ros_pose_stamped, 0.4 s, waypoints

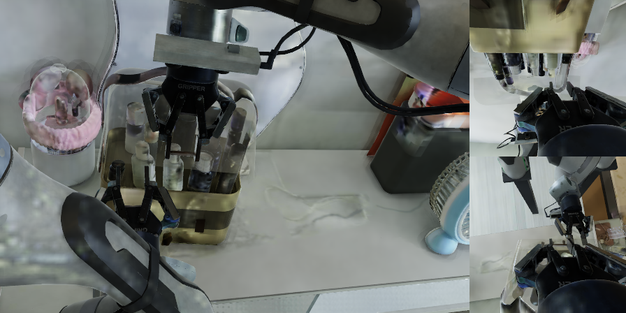R 518 -124 269, -39 6 -92, 12 99 1, 41. L 528 -52 210, 98 -3 21, 4 100 -4, 39. Camera -3 -3 751, 70 -28 -66, -20 -96 19
right_pose: {position: {x: 0.5182, y: -0.1240, z: 0.2686}, orientation: {x: -0.057, y: -0.978, z: -0.018, w: 0.198}}
right_gripper: {position: 0.0408}
left_pose: {position: {x: 0.5284, y: -0.0525, z: 0.2104}, orientation: {x: -0.005, y: 0.630, z: -0.029, w: 0.776}}
left_gripper: {position: 0.0394}

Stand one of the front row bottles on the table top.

right_pose: {position: {x: 0.5210, y: -0.1237, z: 0.2675}, orientation: {x: -0.067, y: -0.979, z: -0.012, w: 0.192}}
right_gripper: {position: 0.0004}
left_pose: {position: {x: 0.5307, y: -0.0657, z: 0.1997}, orientation: {x: 0.002, y: 0.628, z: -0.046, w: 0.777}}
left_gripper: {position: 0.0392}
